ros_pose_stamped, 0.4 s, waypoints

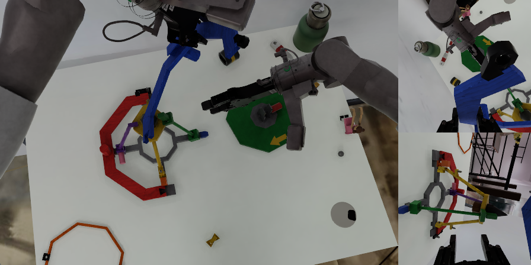R 459 -60 169, 0 92 -40, -11 40 91, 40. L 510 -50 387, 3 -48 -87, -79 52 -32, 26. Camera 156 33 960, 31 -6 -95, -21 -98 0
right_pose: {position: {x: 0.4595, y: -0.0596, z: 0.1689}, orientation: {x: -0.048, y: 0.835, z: 0.547, w: 0.030}}
right_gripper: {position: 0.0396}
left_pose: {position: {x: 0.5097, y: -0.0499, z: 0.3869}, orientation: {x: 0.431, y: -0.867, z: 0.231, w: 0.097}}
left_gripper: {position: 0.0259}

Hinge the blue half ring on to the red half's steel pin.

right_pose: {position: {x: 0.4596, y: -0.0594, z: 0.1694}, orientation: {x: -0.049, y: 0.836, z: 0.546, w: 0.030}}
right_gripper: {position: 0.0405}
left_pose: {position: {x: 0.5109, y: -0.0360, z: 0.3627}, orientation: {x: 0.511, y: -0.743, z: 0.337, w: 0.271}}
left_gripper: {position: 0.0000}
